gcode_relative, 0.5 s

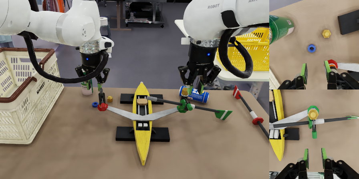R 490 -208 195, -1 0 -100, 10 -100 0, 33. L 625 169 108, 0 0 -100, -16 -99 0, 42. Camera -93 -8 585, 83 1 -56, 2 -100 2

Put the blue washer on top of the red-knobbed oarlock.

T1 G91 G1 X0.0 Y0.0 Z0.0 A0.0 B0.0 C0.0 S32.2
T2 G91 G1 X6.0 Y5.1 Z-28.7 A0.1 B-0.2 C-7.0 S41.1
